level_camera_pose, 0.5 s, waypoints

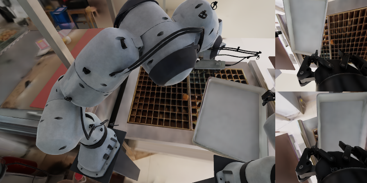R 684 765 389, -7 98 -16, -90 0 44, 88. L 336 650 587, 15 99 0, -95 14 29, 88. Camera 1012, -10 79 60, 99 13 0
R671691347493598484410500544088 L584663397515599500405514529088

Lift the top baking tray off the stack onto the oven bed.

L597692383507599514410500544088
